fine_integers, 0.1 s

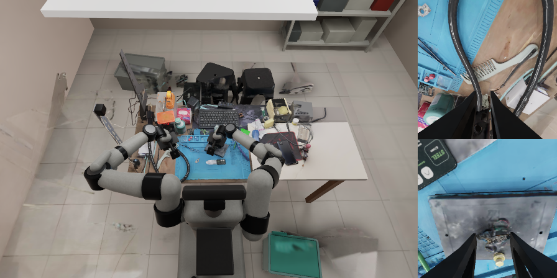R 467 -40 30, 1 -1 -100, 41 91 0, 36. L 392 223 161, 8 4 -100, -47 88 0, 15. Camera -186 15 1228, 51 -1 -86, -1 -100 0
46716,-4048,3043,6529,30586,-116,3633,39215,22339,16060,-7468,29645,328,1542

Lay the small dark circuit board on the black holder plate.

46603,-4060,2826,6542,30614,-118,2859,39222,22338,16065,-7476,29654,321,1682
